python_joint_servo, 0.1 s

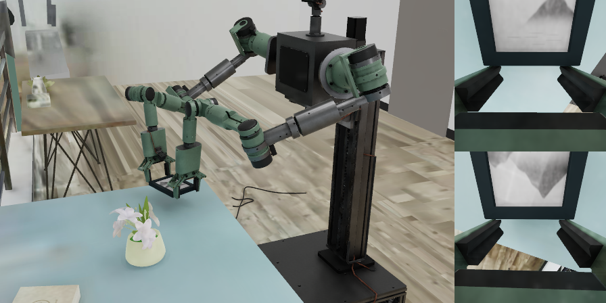R joints 148 -82 -106 -64 37 112 -75, 597 -181 65, -4 11 -99, 95 33 -1, 75. L joints 19 97 -16 -66 -66 81 -12, 540 -16 61, 3 -11 -99, -95 -33 1, 75. Torso joints 597. Base. Camera 1077 1637 857, -36 -87 -34, -92 39 0
right.servo_j([2.579, -1.439, -1.846, -1.109, 0.653, 1.957, -1.317])
right.gripper.move(0.075)
left.servo_j([0.325, 1.692, -0.286, -1.152, -1.147, 1.416, -0.203])
left.gripper.move(0.075)
torso.move(0.597)
base.move(0.000, 0.000, 0.000)

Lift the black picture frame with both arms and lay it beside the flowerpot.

right.servo_j([2.579, -1.439, -1.846, -1.108, 0.653, 1.956, -1.321])
left.servo_j([0.325, 1.691, -0.286, -1.154, -1.147, 1.416, -0.208])
base.move(0.003, 0.009, 0.019)
